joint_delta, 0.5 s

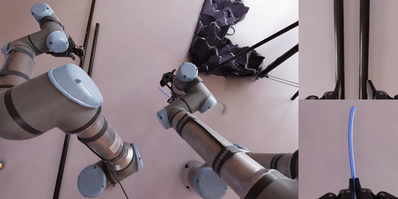R joints -57 -89 -132 -49 90 -16, 398 -129 69, 0 0 -100, 75 -67 0, 5. L joints -60 -116 -88 -66 90 -150, 624 439 129, 0 0 -100, 0 100 0, 44. Camera 112 2 871, 33 1 -94, 2 -100 -1

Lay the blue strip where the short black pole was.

R538291761447500539495 L500500500500500500501
